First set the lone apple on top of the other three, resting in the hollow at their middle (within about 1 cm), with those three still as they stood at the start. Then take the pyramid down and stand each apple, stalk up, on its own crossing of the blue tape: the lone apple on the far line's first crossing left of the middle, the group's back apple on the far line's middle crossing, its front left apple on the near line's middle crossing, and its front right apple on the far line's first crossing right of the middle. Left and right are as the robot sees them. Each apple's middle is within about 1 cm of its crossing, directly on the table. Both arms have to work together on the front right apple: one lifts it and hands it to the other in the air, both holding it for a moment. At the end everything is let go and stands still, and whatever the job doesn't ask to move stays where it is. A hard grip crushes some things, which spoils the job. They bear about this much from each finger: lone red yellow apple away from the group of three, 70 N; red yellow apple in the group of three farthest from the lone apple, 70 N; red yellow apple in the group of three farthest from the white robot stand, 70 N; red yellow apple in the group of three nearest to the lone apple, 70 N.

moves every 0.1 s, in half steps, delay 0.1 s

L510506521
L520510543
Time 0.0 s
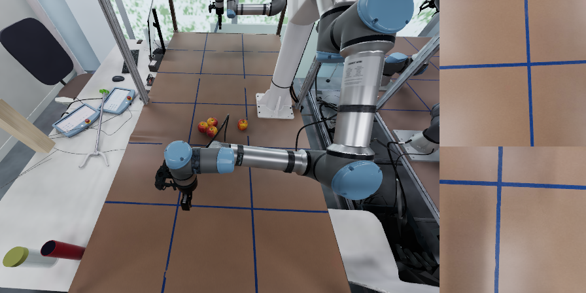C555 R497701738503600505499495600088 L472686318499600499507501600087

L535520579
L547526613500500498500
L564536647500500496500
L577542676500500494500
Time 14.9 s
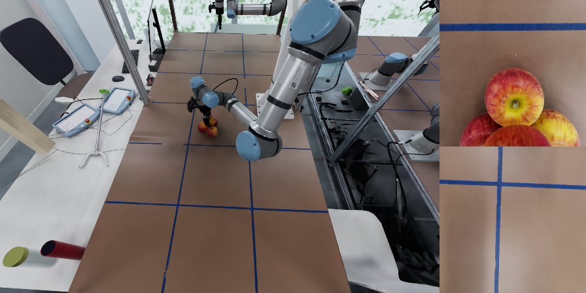C555 R497701738503600505499495600088 L483732461518598499504500600087

hold
L500496502500500500460
L500496502500500500460
L500496502500500500460
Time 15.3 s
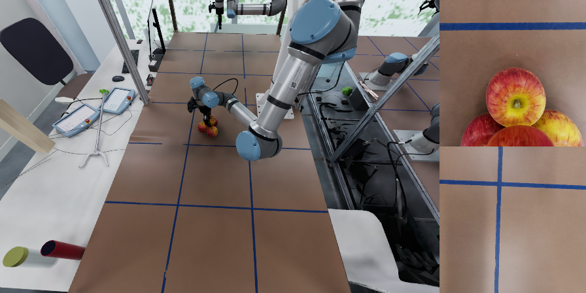C555 R497701738503600505499495600088 L483732461518598499504500600069

L500496502500500500460
hold
hold
hold
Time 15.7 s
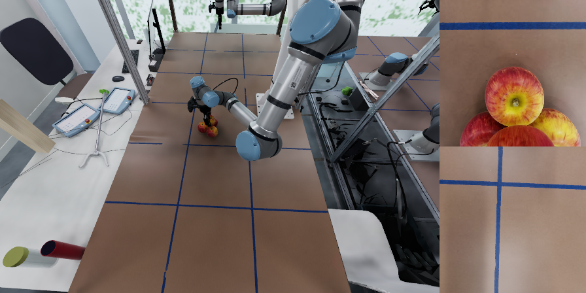C555 R497701738503600505499495600088 L483731462518598499504500600069

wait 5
L496480496
L494458495
L470440472500500498490
L448426452500500494490
L411450417497500484490
L382474387494500476490
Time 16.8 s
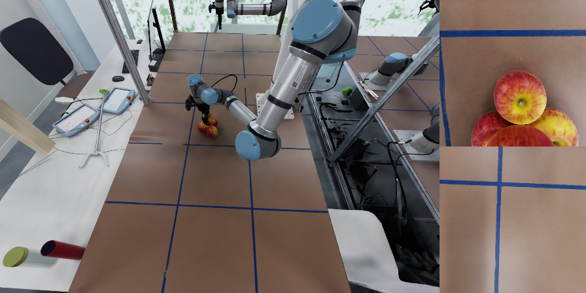C555 R497701738503600505499495600088 L479724458519598499504500600069

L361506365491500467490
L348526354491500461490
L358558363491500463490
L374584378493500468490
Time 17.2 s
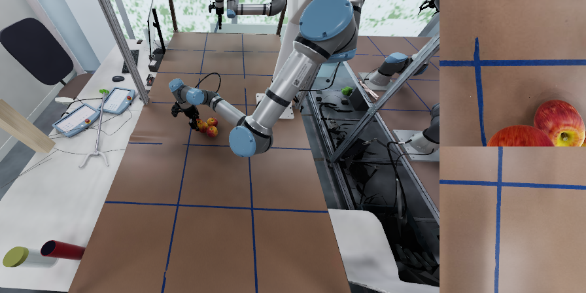C555 R497701738503600505499495600088 L461726442532595495505504600065

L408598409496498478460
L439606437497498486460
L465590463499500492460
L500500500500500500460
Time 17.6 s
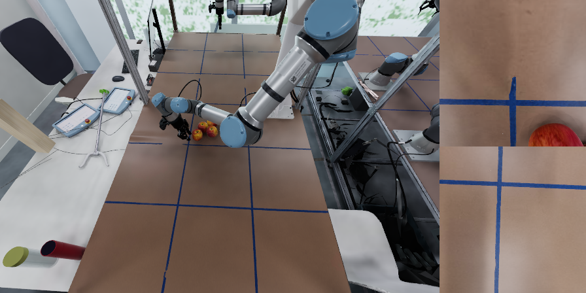C555 R497701738503600505499495600088 L451737431540591493504505600040

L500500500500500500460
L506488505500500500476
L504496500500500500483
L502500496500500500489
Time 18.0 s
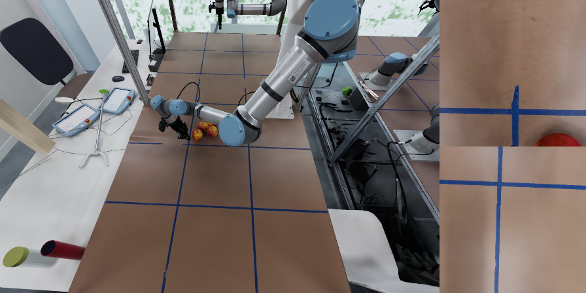C555 R497701738503600505499495600088 L450737432540591493505505600004

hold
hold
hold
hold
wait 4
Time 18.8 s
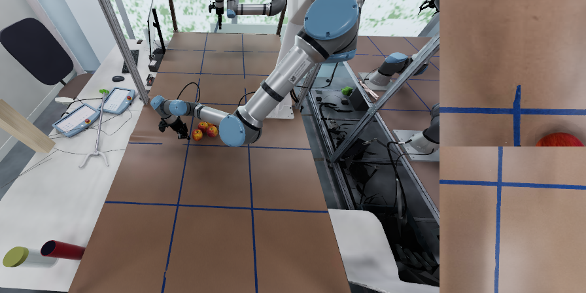C555 R497701738503600505499495600088 L450737431540591494505505600000

L500480502
L500462502
L500428502498490502540
L500402500498480504540
L504396506497456512540
L509398511495436518540
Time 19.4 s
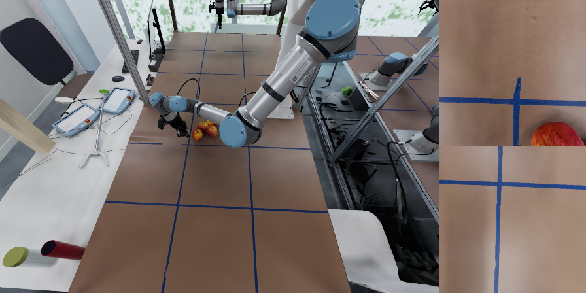C555 R497701738503600505499495600088 L450728431539592495500505600009

L520416524496420522540
L529434534494408527540
L540456545494404527540
L547472554494400529540
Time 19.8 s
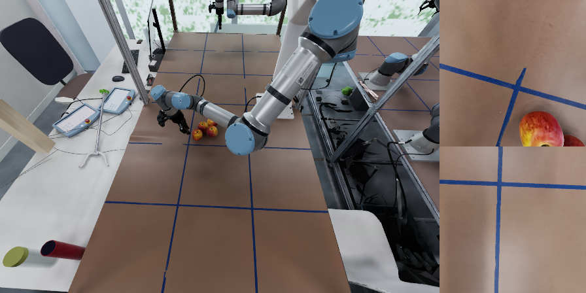C555 R497701738503600505499495600088 L453719434530595505466506594045

L551484556496410524540
L551494556498422522530
L544498547499440516515
L535500539499458512508
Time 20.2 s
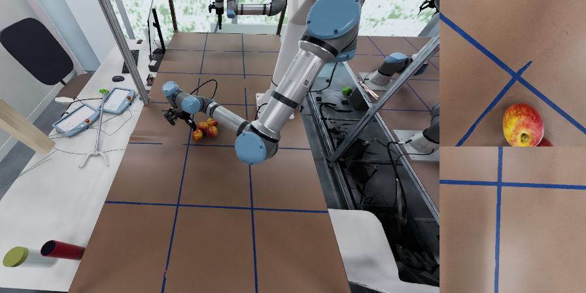C555 R497701738503600505499495600088 L458717440516598511434502575082

L524500526499474508505
L515500517500484504500
L509502511500492502500
L506502505
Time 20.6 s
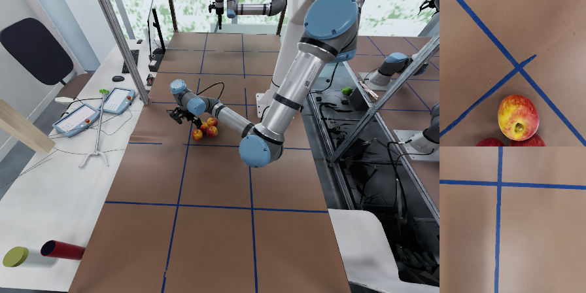C555 R497701738503600505499495600088 L461716443512599512426500567087

L504502504
L504502504
L502502504
hold
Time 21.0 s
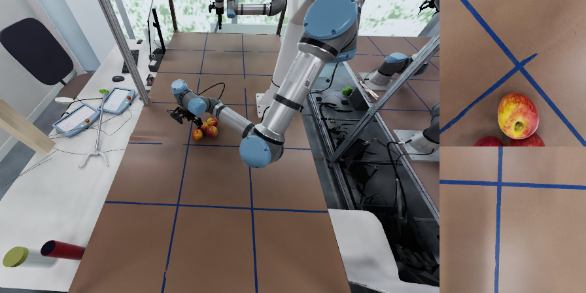C555 R497701738503600505499495600088 L461716443512599513426500567087

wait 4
L500520502
L500542502
L502580506
L503610508
L505632508
